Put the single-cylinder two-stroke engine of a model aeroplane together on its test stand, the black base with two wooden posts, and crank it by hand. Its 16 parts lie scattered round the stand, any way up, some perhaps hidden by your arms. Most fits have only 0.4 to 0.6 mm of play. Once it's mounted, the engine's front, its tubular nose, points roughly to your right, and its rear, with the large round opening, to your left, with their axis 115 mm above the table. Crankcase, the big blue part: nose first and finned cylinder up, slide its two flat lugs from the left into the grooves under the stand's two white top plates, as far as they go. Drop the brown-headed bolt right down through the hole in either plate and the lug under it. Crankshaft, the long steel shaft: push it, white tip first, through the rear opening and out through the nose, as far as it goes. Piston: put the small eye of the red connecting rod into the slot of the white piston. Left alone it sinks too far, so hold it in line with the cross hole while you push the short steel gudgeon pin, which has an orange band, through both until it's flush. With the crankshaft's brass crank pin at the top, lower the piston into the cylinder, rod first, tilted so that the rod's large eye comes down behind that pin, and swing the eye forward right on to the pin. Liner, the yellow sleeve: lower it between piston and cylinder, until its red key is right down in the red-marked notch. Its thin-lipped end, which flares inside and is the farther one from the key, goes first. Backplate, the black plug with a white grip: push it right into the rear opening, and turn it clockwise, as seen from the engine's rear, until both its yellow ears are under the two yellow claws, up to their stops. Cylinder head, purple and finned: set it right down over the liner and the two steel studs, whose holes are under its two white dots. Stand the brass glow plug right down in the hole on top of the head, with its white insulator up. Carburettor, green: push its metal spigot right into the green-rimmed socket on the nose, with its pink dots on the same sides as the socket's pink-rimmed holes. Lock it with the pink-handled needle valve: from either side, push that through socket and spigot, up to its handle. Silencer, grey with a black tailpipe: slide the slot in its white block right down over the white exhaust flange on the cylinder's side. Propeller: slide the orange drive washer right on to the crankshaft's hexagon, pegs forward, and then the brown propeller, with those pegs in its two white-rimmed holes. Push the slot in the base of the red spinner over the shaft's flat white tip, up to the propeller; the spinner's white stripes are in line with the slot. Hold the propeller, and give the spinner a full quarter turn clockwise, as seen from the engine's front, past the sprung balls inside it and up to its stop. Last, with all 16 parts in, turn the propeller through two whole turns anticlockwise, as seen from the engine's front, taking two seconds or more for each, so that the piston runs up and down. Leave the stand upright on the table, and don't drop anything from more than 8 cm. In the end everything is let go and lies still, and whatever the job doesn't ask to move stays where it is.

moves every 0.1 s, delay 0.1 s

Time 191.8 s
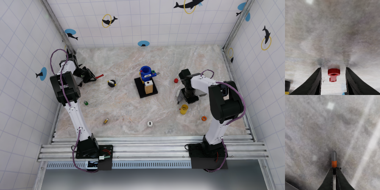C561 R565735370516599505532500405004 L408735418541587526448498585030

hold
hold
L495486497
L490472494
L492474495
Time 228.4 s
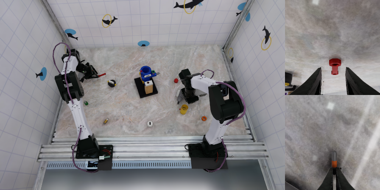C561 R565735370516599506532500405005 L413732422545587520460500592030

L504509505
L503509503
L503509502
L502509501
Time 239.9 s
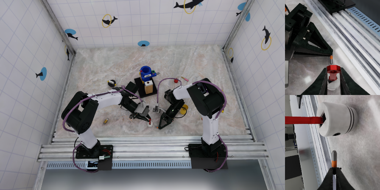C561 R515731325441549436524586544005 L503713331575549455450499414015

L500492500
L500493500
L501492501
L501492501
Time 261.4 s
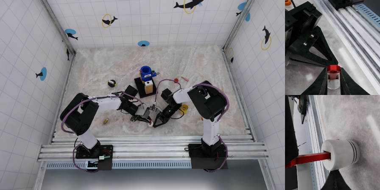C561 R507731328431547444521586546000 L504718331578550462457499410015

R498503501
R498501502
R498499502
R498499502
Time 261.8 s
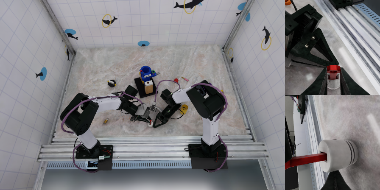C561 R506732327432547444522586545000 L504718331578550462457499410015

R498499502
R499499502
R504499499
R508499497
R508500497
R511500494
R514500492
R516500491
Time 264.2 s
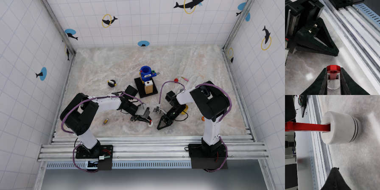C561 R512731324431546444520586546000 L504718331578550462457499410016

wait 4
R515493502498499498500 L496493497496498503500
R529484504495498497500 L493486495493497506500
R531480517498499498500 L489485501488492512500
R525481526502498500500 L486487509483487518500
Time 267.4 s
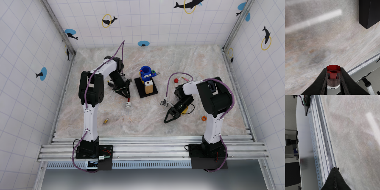C561 R522725332431546444520586546000 L472725373541580456588453496015

L484518490492500508500
L484517490492500508500
L485516490492500507500
L485516490492500507500
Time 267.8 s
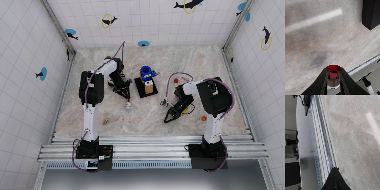C561 R522725332431546444520586546000 L471726373540580455588453497015

L487514490493500507500
L490508491494500505500
L495502494497500503500
L498498496
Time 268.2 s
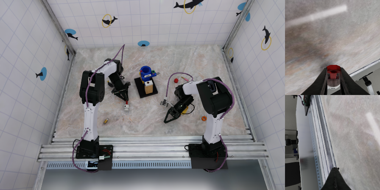C561 R522725332431546444520586546000 L468730371536580451591458499015

L499497496
L500497497
L500497497
L500497498
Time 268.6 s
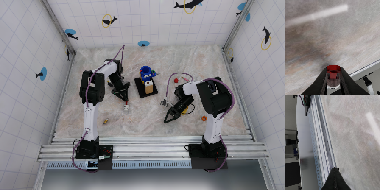C561 R522725332431546444520586546000 L468731371535580451591459499015

L500498498
L500498499
hold
L501498501
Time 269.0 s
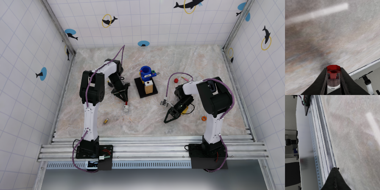C561 R522725332431546444520586546000 L467730370535579450591459500015

L501498501
L501498501
L501498501
L501498501
L501498501
L501498501
L501498501
L501500501
L501501502
L501502501
L501504501
L501505501
L501506501
L501505501
L501505502
L501505503
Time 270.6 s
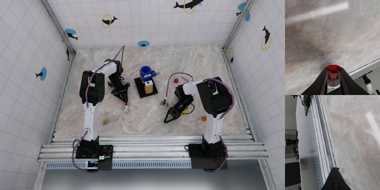C561 R522725332431546444521586546000 L467731370535579449591460500015

L501505503
L501505503
L501505503
L501504503
L501503502
L501503501
L501502500
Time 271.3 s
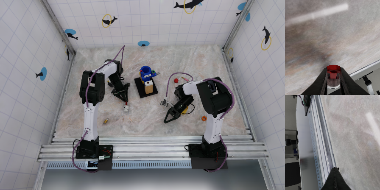C561 R522725332431546444521586546000 L467731370535579450591459500015

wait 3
L501500500
L500499500
L500499501500500500514
L501499500500500500513
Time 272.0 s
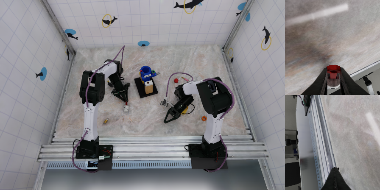C561 R522725332431546444521586546000 L467731370535579450591459500017

L500499500500500500509
L500499500
hold
hold
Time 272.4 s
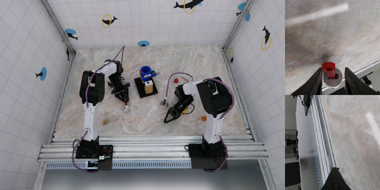C561 R522725332431546444521586546000 L467731370535579450591459500028

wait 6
R500502498505493498500 L499491502502500501500
R500504496511485496500 L498482504503500502500
R498505498517478495500 L494480516512501505500
R499505498519475494500 L491478527521501507500
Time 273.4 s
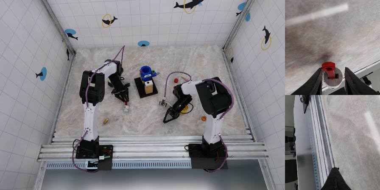C561 R521725332435550442517583552000 L467731371535580451591459500028

R501503499520474493500 L483474538533501512500
R503502499520474493500 L478471548543500515500
R504500500520473493500 L474465553549497518500
R504498501520473493500 L471463557552493520500
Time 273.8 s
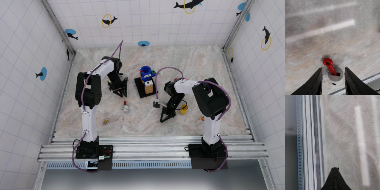C561 R517726333451564440504570572000 L464725378528592471594468491028

R503496502520473493500 L471456558553490519500
R503495502520473493500 L470449558554487518500
R503493503521473493500 L472444552550486514500
R503491505521472493500 L474442545547485512500
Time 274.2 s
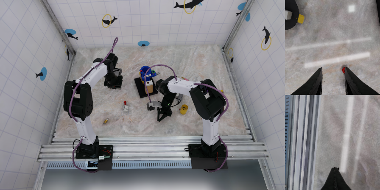C561 R513725334468577445485554583000 L455715387514598512599488490028

R502488506522472494500 L480449535538488509500
R501485507522473494500 L485456528531490507500
R501483507522473494500 L491466524524493505500
R500480508522473494500 L495473520519495504500
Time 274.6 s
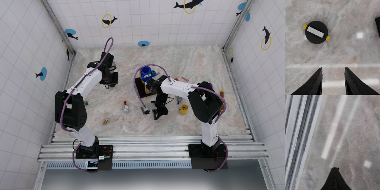C561 R509723335483588455463537586000 L449706392504593538600497498028

R499477510523473494500 L498477518516497503500
R499475510524473494500 L500477517515497502500
R498473510524473494500 L500477516514498502500
R498470509524473495500 L500476516514498502500
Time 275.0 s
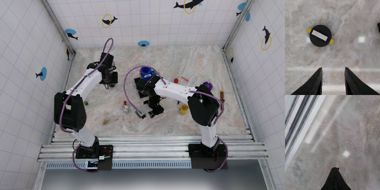C561 R504718337494595471442520579000 L448705393501591541600499500028

R496466510525474495514 L500478515513498501500
R495464511526474496506 L500484513510499501500
R490462512527474497500 L500492509506499500500
R487462514528475498500 L500499505
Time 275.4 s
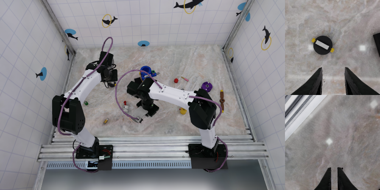C561 R498712337500600490423506563006 L448700396500586550600500501028

R482465517529476499506 L501501502
R478470519529477500507
R475481522527480500508
R470491526526482500505 L501502499
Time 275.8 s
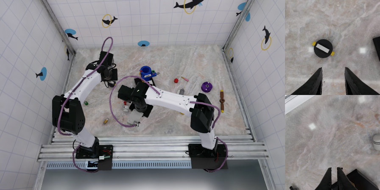C561 R490704337498599511410493542009 L448699397499585552600500501028

R468504529523485500508 L501502499
R468515530521488500507 L501502499
R468519530519489500511 L501502499
R468518529519490501508 L501502499
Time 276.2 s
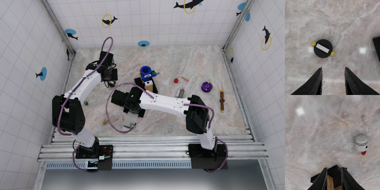C561 R482707341495597525404488526020 L448699397499585552600500501028

R468519527519490501511
R468520526519491501507
R470521524519491500511
R473523523519492499508
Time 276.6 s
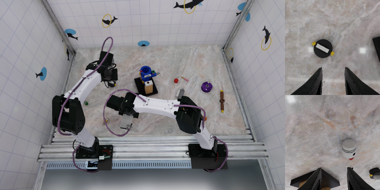C561 R473716345492594534402486515033 L448699397499585552600500501028

R479523520517493498511
R484523517515494497507
R492515515512496497500
R496507514510498498500
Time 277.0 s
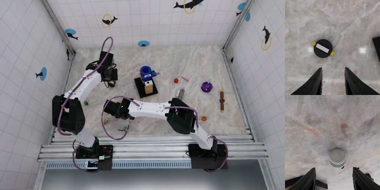C561 R467724347491590542401487505045 L448699397499585552600500501028

R499501512509500499500
R500499512508500499500
R501499511508500499500
R501499510508500499500
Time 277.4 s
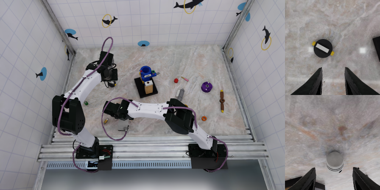C561 R466725348490589544401487504045 L448699397499585552600500501028

R502500509506501499500
R501499506505501499500
R500499504
R501500502
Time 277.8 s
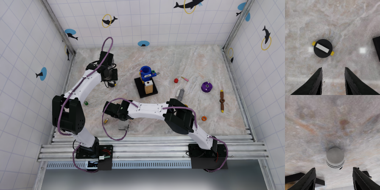C561 R466725350491587548401488503045 L448699397499585552600500501028

hold
hold
R501502499
R500502499
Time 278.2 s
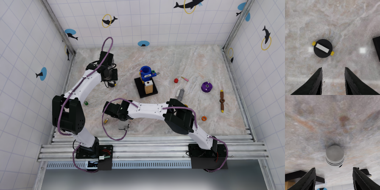C561 R466725351491586550401488503045 L448699397499585552600500501028

hold
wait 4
R499501501
R498503503
R497504503
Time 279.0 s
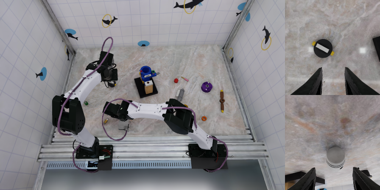C561 R466726351492586550401489503045 L448699397499585552600500501028

R497506505
R496505506501500502500
R495502506
R495503506
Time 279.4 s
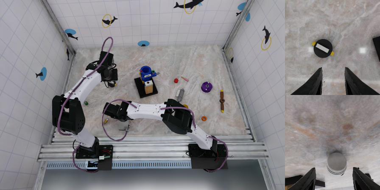C561 R466728351492587550401489503045 L448699397499585552600500501028

R497506507
R499507506
R500509507
R500509508
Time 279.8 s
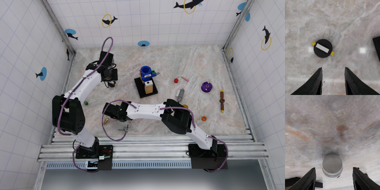C561 R465729351491586550401488502045 L448699397499585552600500501028

R500508508
R500508509
R501508510501502500500
R501507510
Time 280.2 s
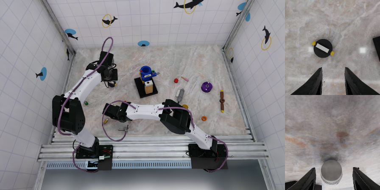C561 R464731351491586550401488502045 L448699397499586552600500501028

R502506511
R502503511
R502502512
R502503512
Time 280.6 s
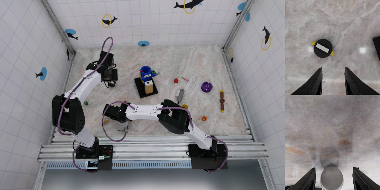C561 R464733352491586550401489502045 L448699397499586552600500501028

R503503511
R504503510
R504501509
R504501509
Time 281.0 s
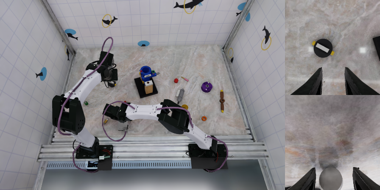C561 R464734352491586550401488502045 L448699397499586552600500501028

R504501509
R503501508
R502500505
R501500502
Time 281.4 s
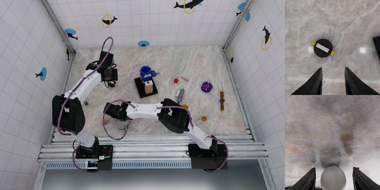C561 R464734354491586551401488503045 L448699397499586552600500501028

hold
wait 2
R499500500500500500494
R499500500500500500494
R499500500500500500488
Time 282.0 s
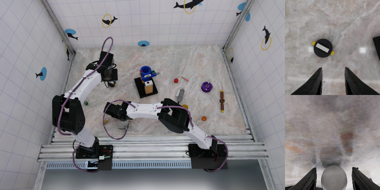C561 R465734354492586551401488503042 L448699397499586552600500501028

R499499500500500500488
R499499500500500500488
R499498500500500500488
R499499500500500500494
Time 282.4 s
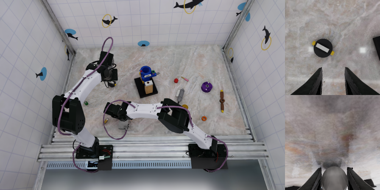C561 R465734354492586551401488503031 L448699397499586552600500501028

R499499500500500500494
R499499500500500500494
R499498500500500500504
hold
R499498500
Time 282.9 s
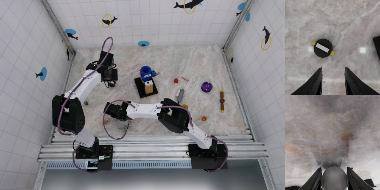C561 R465734355492586551401488503031 L448699397499586552600500501028

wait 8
R500499500
R500500500
R500500500500500500514
R500501500500500500506
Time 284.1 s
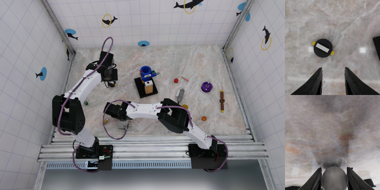C561 R464734355492586551401488503033 L448699397499586552600500501028

R500501502500500500508
R501501504
R501501504
R501502503
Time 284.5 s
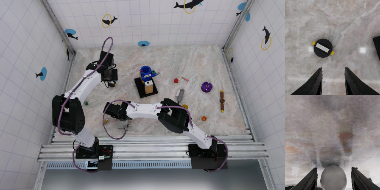C561 R464734355491585551401488503042 L448699397499586552600500501028

R502502503
R502503503
R502503503
R502503503
R502503502
R501503501
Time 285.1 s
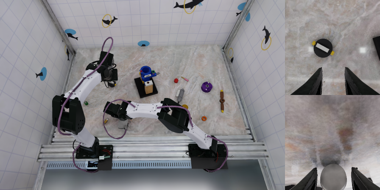C561 R464734355491585551401488503042 L448699397499586552600500501028

R500503500
R500502499
R500502499
hold
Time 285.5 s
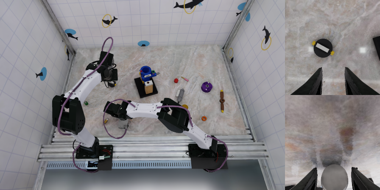C561 R464734356492585551401488503042 L448699397499586552600500501028

hold
R500501499500500500494
R500501499500500500494
R500501499500500500488
R500501500500500500488
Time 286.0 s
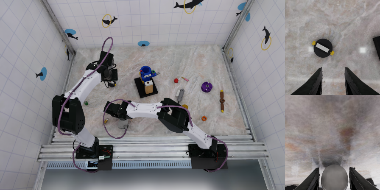C561 R464734356492585551401488503035 L448699397499586552600500501028

R500501500500500500488
R500501499500500500488
R500501499500500500494
R501501499500500499494
